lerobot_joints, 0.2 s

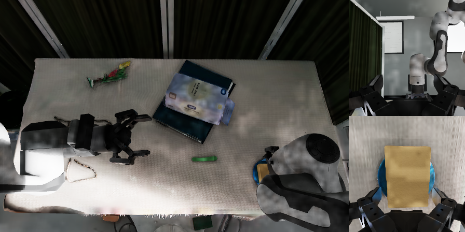R joints -67 8 52 -162 -24 165 51, 353 -305 34, -1 0 -100, -100 -4 1, 85. L joints 29 20 -13 -146 -82 72 119, 387 80 260, 5 -94 33, -100 -6 0, 85. Camera 202 7 857, 38 1 -93, 7 -100 1
{"right_j1.pos": -67.2, "right_j2.pos": 7.7, "right_j3.pos": 52.1, "right_j4.pos": -162.2, "right_j5.pos": -24.4, "right_j6.pos": 165.3, "right_j7.pos": 50.9, "right_grip.pos": 100, "left_j1.pos": 28.5, "left_j2.pos": 19.7, "left_j3.pos": -13.0, "left_j4.pos": -145.8, "left_j5.pos": -81.6, "left_j6.pos": 71.8, "left_j7.pos": 118.7, "left_grip.pos": 100}

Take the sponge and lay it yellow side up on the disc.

{"right_j1.pos": -63.8, "right_j2.pos": -13.7, "right_j3.pos": 60.9, "right_j4.pos": -164.0, "right_j5.pos": 14.0, "right_j6.pos": 155.3, "right_j7.pos": 18.4, "right_grip.pos": 100, "left_j1.pos": 28.5, "left_j2.pos": 19.7, "left_j3.pos": -13.0, "left_j4.pos": -145.8, "left_j5.pos": -81.6, "left_j6.pos": 71.8, "left_j7.pos": 118.7, "left_grip.pos": 100}
